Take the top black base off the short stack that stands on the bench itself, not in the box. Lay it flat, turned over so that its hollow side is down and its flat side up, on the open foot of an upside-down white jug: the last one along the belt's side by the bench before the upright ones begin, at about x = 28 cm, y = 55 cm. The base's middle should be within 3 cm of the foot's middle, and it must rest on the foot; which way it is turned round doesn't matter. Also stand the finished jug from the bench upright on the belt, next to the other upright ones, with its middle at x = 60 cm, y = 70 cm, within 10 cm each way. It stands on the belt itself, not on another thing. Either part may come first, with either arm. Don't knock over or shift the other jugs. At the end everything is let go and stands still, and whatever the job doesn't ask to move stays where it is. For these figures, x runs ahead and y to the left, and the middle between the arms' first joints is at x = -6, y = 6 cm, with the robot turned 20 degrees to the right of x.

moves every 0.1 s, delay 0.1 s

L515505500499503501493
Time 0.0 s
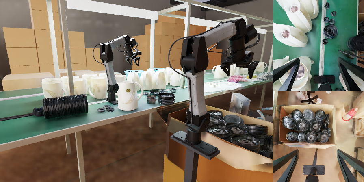C514 R631530453537589528561500421098 L498531631536589528561501421098

L529511500498507502493
L550519497496511503487
L562522494497512503490
L567523487497513503486
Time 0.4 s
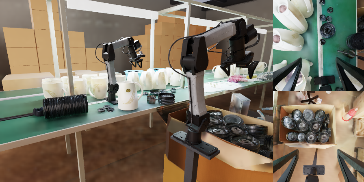C514 R631530453537589528561500421098 L511540630533593518551499414082

L567520483499512502491
L565519478500511501487
L563521474500511501491
L559523469500511502488
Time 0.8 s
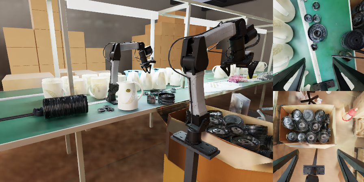C514 R631530453537589528561500421098 L532551621529595509535498406064

L557525466500510502492
L554526462500510501488
L551527459500510501491
L547528455501510501488
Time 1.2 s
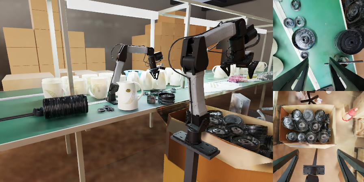C514 R631530453537589528561500421098 L548563608523597503521498402048

L545529452501510501492
L537526455501508500491
L532522461501506500495
L524513472501504499495
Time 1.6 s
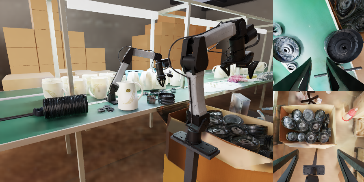C514 R631530453537589528561500421098 L558574594519598500509499400037

L521507480501503498500
L516500489501501496500
L514495495501500495500
L511494498501499496500
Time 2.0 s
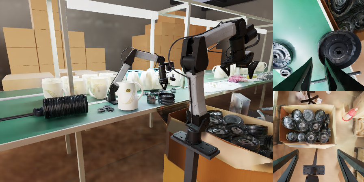C514 R631530453537589528561500421098 L561579587517599500505499400033

L510494499501499497500
L510494499501499497500
L510494498501499496500
L507496498
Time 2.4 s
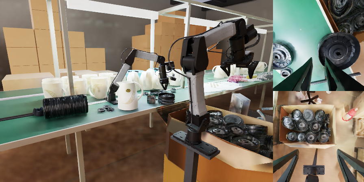C514 R631530453537589528561500421098 L562578587518598501506500400033

L505498499
L503498500
L502499500
hold
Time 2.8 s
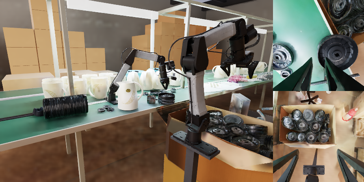C514 R631530453537589528561500421098 L563578587520598501507500400033

hold
hold
hold
L499509500
L498516499
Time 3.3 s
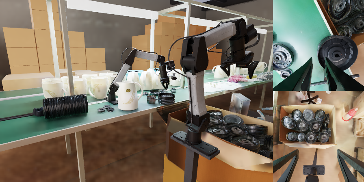C514 R631530453537589528561500421098 L565577587522598501507500400033

L493527499
L487535498500501505500
L487531499500501504500
L488526499500501504500
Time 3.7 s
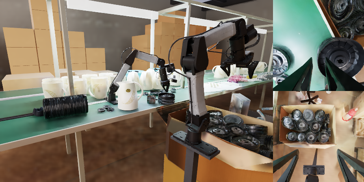C514 R631530453537589528561500421098 L565585587523597501507500400033

L489518499500501504500
L490511499500501503500
L492508499
L491507499500501503500
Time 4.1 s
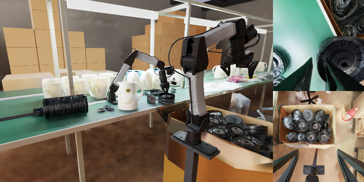C514 R631530453537589528561500421098 L564588587522597501506500400033

L492506500
L492506500
L493505500
L495502500
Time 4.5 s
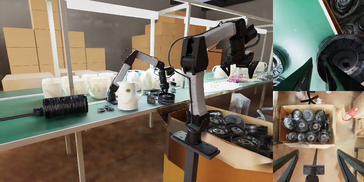C514 R631530453537589528561500421098 L563590587520598501506500400033

L498500500
hold
L498500500
L498500500
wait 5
L499500500500500500466
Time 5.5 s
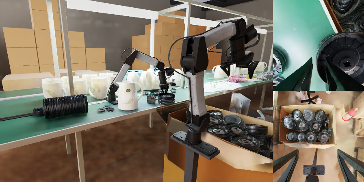C514 R631530453537589528561500421098 L563590587520598501506500400033

L499500500500500500466
L500499502500499500489
hold
hold
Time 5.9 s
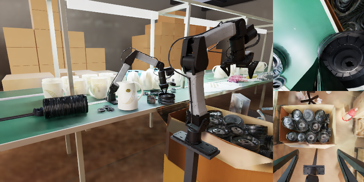C514 R631530453537589528561500421098 L562590587520598502506501400003

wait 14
R508504515503501499500 L501495499
R517507531507502497500 L502490499
R523514555512503497500 L503482500
R523520568515505499500 L506475501
R515523577518506502493 L508471503502500497497
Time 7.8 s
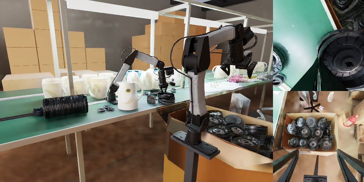C514 R638532466543582537563503422098 L561588586517599500506499400003

R508524578520507504493 L506470503502500497497
R497523578521507506493 L502471504502499497497
R489524578521506508500 L499471504502499496497
R479524576521505511495 L495470504502498496497
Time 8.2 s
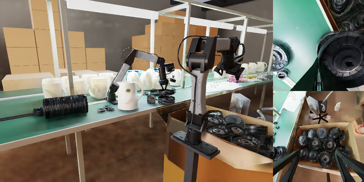C514 R640539499544569558564522426089 L560581586516599500506499400003

R473525574522505512500 L493465504502497495497
R463524570522504515495 L490461504503497493497
R456524567521503516500 L488462505503497493497
R448524561521502519495 L484466505503496494497
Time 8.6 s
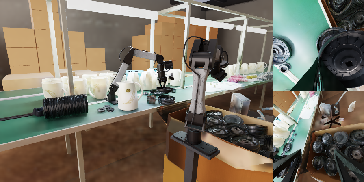C514 R628544525536555576563546437083 L557573585518598500508498400003

R443524557520501520500 L479474506503496497497
R437524549519499522495 L476481506503496499497
R433523544519498523500 L475484506503496500497
R428522535518496525500 L474484507503495499497
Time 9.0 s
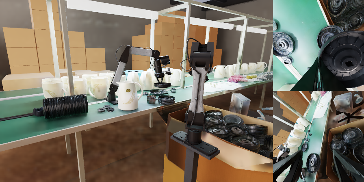C514 R606549545522538590556570456078 L550566585519598500511498401003

R425522529516495527500 L474483507504495499497
R421521520514494529494 L473483508504495499497
R419520514513492530494 L474484508504495499497
R418518504512491531494 L476487508504495499497
